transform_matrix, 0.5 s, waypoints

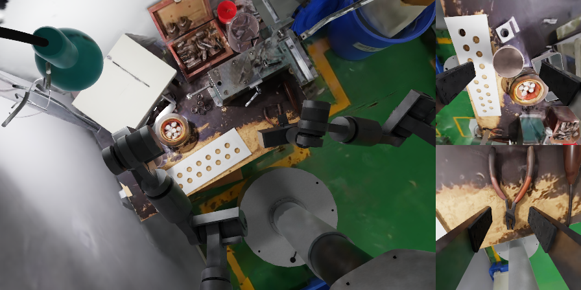R 433 -57 33, 17 -5 -98, -30 -95 0, 48. L 543 339 129, -1 0 -100, 100 0 -1, 92. Camera 454 157 1025, 3 -1 -100, -49 -87 0
right matrix: 0.939 -0.302 0.166 0.433 -0.298 -0.953 -0.049 -0.057 0.174 -0.004 -0.985 0.033; gripper: 0.048
left matrix: 0.002 1.000 -0.005 0.543 1.000 -0.002 0.001 0.339 0.001 -0.005 -1.000 0.129; gripper: 0.092

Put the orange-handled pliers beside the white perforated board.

right matrix: 0.936 -0.308 0.168 0.432 -0.304 -0.951 -0.047 -0.057 0.175 -0.007 -0.985 0.013
